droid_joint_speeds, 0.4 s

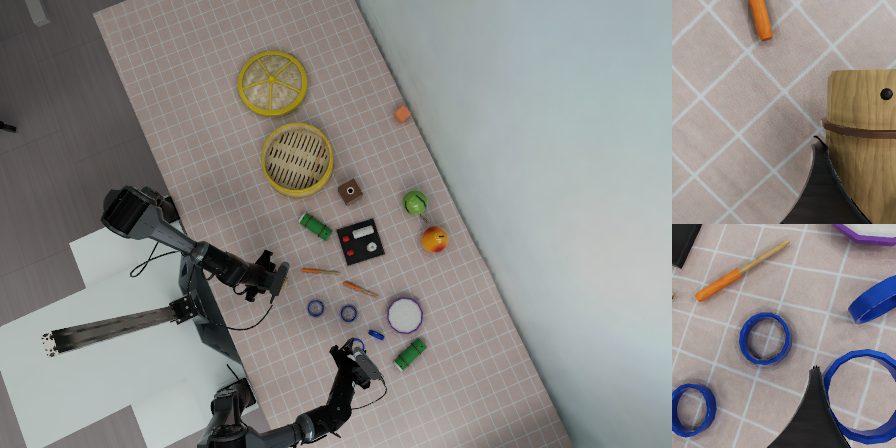R joints -19 99 -52 53 38 -71, 372 -307 72, 47 36 -81, 28 -93 -25, 48. L joints -57 106 -67 6 41 -16, 227 -25 54, 19 -19 -96, -71 -71 0, 38. Camera 407 -88 1199, 5 11 -99, 91 -42 0

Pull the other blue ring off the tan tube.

[-0.15, 0.24, -0.14, -0.23, -0.15, -0.35, 0.58, 0.00, 0.01, -0.01, -0.01, 0.01, 0.02, 0.68]
